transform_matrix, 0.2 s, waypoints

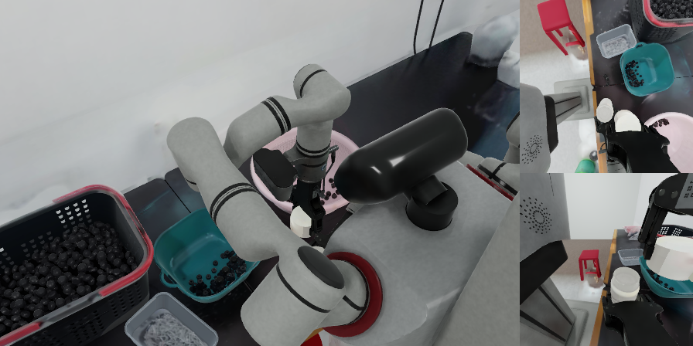R 193 3 112, -14 82 -55, 99 17 -1, 60. L 246 3 235, 0 -1 -100, 99 -12 0, 57. Camera -227 448 1074, 55 -39 -74, -58 -82 0
right matrix: -0.087 0.986 -0.144 0.193 0.541 0.169 0.824 0.003 0.836 -0.006 -0.548 0.112; gripper: 0.060
left matrix: 0.116 0.993 0.001 0.246 0.993 -0.116 -0.008 0.003 -0.008 0.002 -1.000 0.235; gripper: 0.057

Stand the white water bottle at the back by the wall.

right matrix: -0.093 0.985 -0.147 0.205 0.532 0.174 0.829 0.003 0.842 -0.001 -0.540 0.115; gripper: 0.042
left matrix: 0.116 0.993 0.001 0.246 0.993 -0.116 -0.005 0.003 -0.004 0.002 -1.000 0.234; gripper: 0.042
